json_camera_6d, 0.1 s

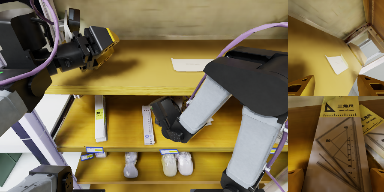R 116 76 690, 19 -16 97, 98 10 -17, 74. L -81 -128 420, 80 -39 46, 38 -27 -89, 45. Camera 526, -1 -76 -65
{"right": {"position": [0.116, 0.076, 0.690], "rotation": [0.070, -0.982, -0.173, 0.980, 0.101, -0.172], "gripper": 0.074}, "left": {"position": [-0.081, -0.128, 0.420], "rotation": [-0.467, -0.882, 0.064, 0.382, -0.266, -0.885], "gripper": 0.045}}

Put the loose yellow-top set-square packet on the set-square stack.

{"right": {"position": [0.112, 0.060, 0.682], "rotation": [0.075, -0.974, -0.214, 0.982, 0.110, -0.155], "gripper": 0.064}, "left": {"position": [-0.081, -0.128, 0.420], "rotation": [-0.466, -0.883, 0.062, 0.382, -0.264, -0.886], "gripper": 0.045}}
